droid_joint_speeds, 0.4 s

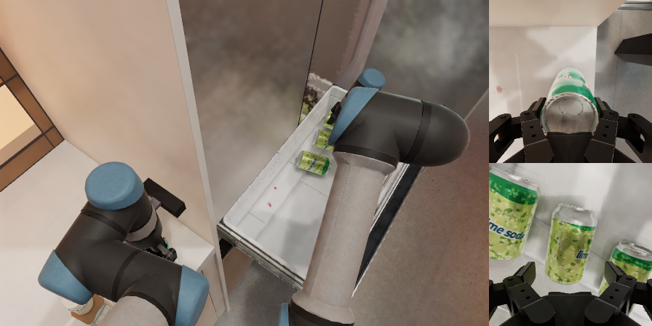R joints -221 -29 73 -134 -77 73, 687 -603 111, 14 18 -97, -90 43 -6, 85. L joints -224 -95 125 -121 -90 15, 384 68 403, 0 0 -100, -85 -52 0, 56. Camera 70 -8 1152, 50 -21 -84, -39 -92 0

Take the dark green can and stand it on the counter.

[0.04, 0.12, -0.10, -0.01, -0.12, 0.33, 0.00, 0.00, 0.05, 0.04, -0.09, 0.00, 0.00, 0.65]
